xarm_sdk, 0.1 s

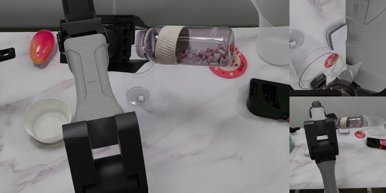R 469 -191 205, 43 -62 -66, 66 -28 70, 66. Camera -71 8 813, 55 -20 -81, -34 -94 0
arm.set_servo_cartesian([469.4, -191.3, 204.9, 133.3, 16.8, 49.7])
arm.set_gripper_position(755)

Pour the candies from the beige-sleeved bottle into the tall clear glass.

arm.set_servo_cartesian([464.9, -192.9, 202.9, 133.3, 22.6, 48.7])
arm.set_gripper_position(285)
